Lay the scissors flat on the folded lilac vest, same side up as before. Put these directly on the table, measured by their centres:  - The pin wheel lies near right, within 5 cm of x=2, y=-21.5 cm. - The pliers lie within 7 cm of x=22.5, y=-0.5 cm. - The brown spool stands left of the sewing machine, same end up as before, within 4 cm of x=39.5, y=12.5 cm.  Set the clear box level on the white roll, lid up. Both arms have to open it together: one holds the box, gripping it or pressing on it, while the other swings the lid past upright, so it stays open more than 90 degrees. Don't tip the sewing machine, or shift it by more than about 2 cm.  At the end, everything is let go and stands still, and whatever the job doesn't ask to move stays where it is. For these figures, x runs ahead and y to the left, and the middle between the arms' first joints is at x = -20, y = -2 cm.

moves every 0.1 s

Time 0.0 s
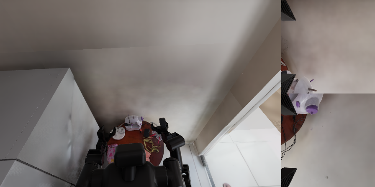C549 R536777400485558580598500518103e563769281 L422781396511530595599499489104e417769250

R501506499499505500500
R502512497498509501500
R499520494496512502500
R501524494495515502500e475506490
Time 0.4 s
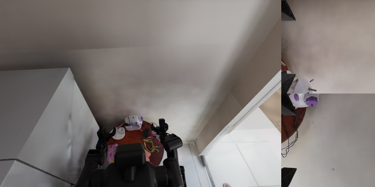C549 R538782399497560580600501503103e555771279 L422781396511530595599499489104e417769250

R499526493495516502500e477504490
R502526494495516501500
R498527493495515502500
R499526493496515503500
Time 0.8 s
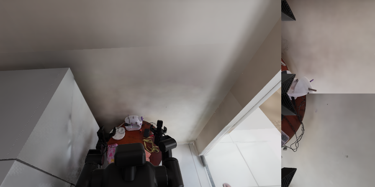C549 R540791397515564575598502479103e545773276 L422781396511530595599499489104e417769250

R499526493496516502500e492500494
R500527493495516502500
R500527493495515501500
R500526493495516501500
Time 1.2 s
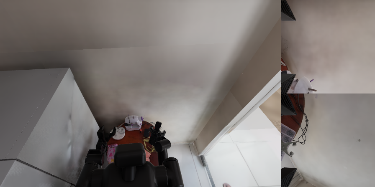C549 R542801395531569566590502456103e542773275 L422781396511530595599499489104e417769250

R499524494495514502500e502500506
R498520496496511502500e502500507
R501515498498509500500
R499509499499505500500
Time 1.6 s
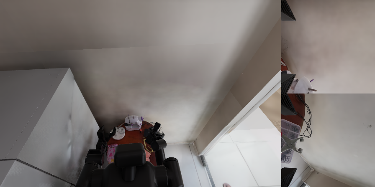C549 R542808393539572557582501442103e542773277 L422781396511530595599499489104e417769250

R498507499499504501500e508500506
R500506499499505500500e512500508
R502508499498505499500
R499508499498505500500
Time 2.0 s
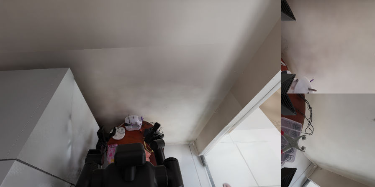C549 R543811392543573553577500436103e544773279 L422781396511530595599499489104e417769250

R500507499499505501500e507499507
R500507499499505501500e512499508
R502504500
R498502500
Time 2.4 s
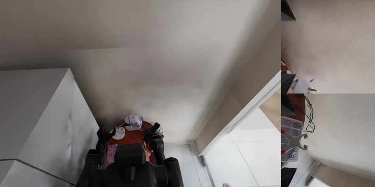C549 R543813392545574549574500432103e546772281 L422781396511530595599499489104e417769250

hold
Re505500502
Re505500502
hold
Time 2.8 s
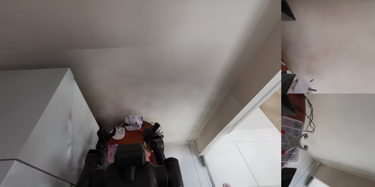C549 R543813392545574549574500432103e547772281 L422781396511530595599499489104e417769250

hold
hold
L501502501500501501500e500501502
L503508505498503502500e502503507
L505516509496506504500e504505515
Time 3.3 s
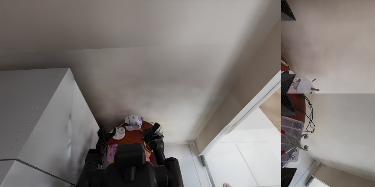C549 R542813392545574549574500432103e547772281 L423784397513532594599502485104e418770252

L507522513494508506500e506507522
L508528515492509507500e507508527
L509532516490511506500e508508533
L509534515488511506500e509507536
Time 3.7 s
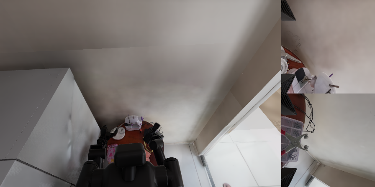C549 R542813392545574549574500432103e547772281 L426797401522546586595509470104e421772262

L508533513487510505500e509505539
L509529511486510503500e509503540
L507525508485509502500e509501540
L507518507486507501500e509500538
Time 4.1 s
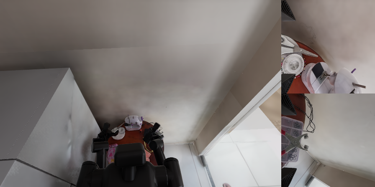C549 R542813392545574549574500432103e547772281 L428809403529563572590507457104e424774275

L507512506488506501500e508498533
L507508504490505500500e507497527
L506504503493503499500e505497521
L504501502496501499500e503498512
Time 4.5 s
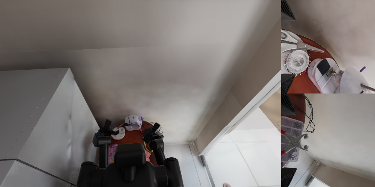C549 R542813392545574549574500432103e547772281 L430814404533574559587501450104e427773285

L502500502e501499506
L502500501
hold
hold
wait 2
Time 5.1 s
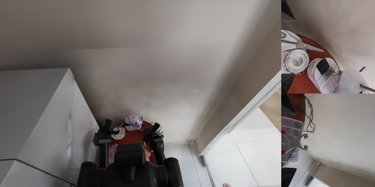C549 R542813392545574549574500432103e547772282 L431814404533574558587500450104e427772288

R502507502497500502460 L498509503496503502460
R504514504495500504460 L496518507493506504460
R510519507494501506460 L492521512493507505460
R509520508493500507472e516496518 L492519513494506505473e469491522
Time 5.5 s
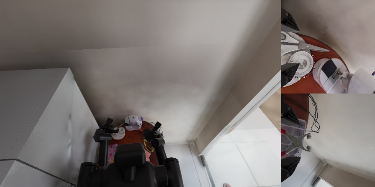C549 R543820393539581544574501433064e548772285 L430821406534580549583499444065e422771293

R508514506495500504488e519496517 L494513509496503503489e471492515
R509510506497500501495 L492509505499501503500
R502512504497500502500 L496508503
R503511504497500502500 L499508501
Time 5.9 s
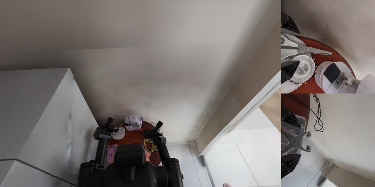C549 R546825394536585539574500433056e552771289 L429825408533582546582500442058e416769297

R504508503498500502500e512496509 L499507501e488498500
R503506503498500502500e514496508 L499505501e485497500
R504506502 L495505500
R500506502 L497506501
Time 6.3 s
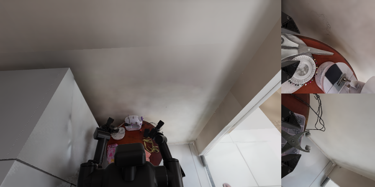C549 R547827395534586537574500432056e556770292 L429827409533582546582500442058e413768297

R500507501 L499507501
R500506501e508497503 L500505500e491498500
R500503501e509497503 L500502501e491498500
L496500500
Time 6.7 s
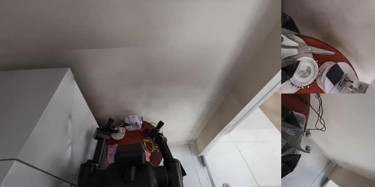C549 R547829396534586537574500432056e558769292 L430829409534582546582499442058e411768297

L497499501
hold
hold
hold
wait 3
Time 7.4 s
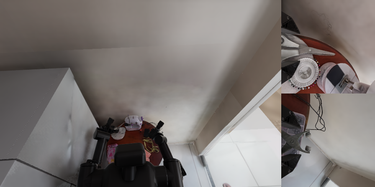C549 R547829396534586537574500433056e558769293 L429829409533582546582500442058e411768297

R500500500500500501460 L500500500500500500460
R500500500500500501460 L500500500500500500460
R501500500500500500460 L501500500500500500460
R500501500500500500468 L501501499500500500460
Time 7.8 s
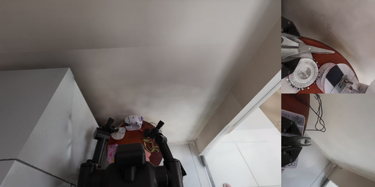C549 R547829396533587537574501433023e558769293 L429829409533582547582500442044e411768297

R500501499499500500478 L501501499500500500460
R500501499499500500478 L500501499500500500460
R500501499500500500478
R496487497502499498490 L499487497502497499490
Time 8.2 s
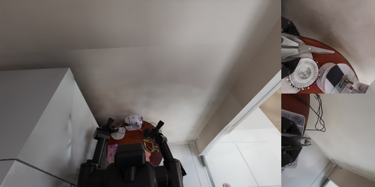C549 R547829395534586537574500433023e558769293 L429828409533582547582500443044e411768296

R491473495504498497490 L497473495504494498490
R479468497505496497490 L499470486505493498490
R473471498505495497490 L502477477504493498490
R469474497505494498490 L504483471503494498490e500506468
